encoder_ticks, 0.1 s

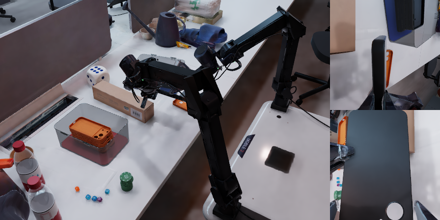R joints 43 92 60 -5 1 58, 340 19 142, 56 55 -62, -2 -73 -68, 88. L joints -18 111 97 -47 37 -32, 410 57 161, 14 -70 -70, 3 -70 71, 12. Camera -120 866 853, 40 -66 -63, -85 -52 0
2540,3100,2732,1995,2057,2703,88,1842,3310,3152,1509,2474,1680,12

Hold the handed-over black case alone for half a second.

2525,3113,2759,1969,2022,2694,89,1842,3311,3153,1509,2474,1680,0
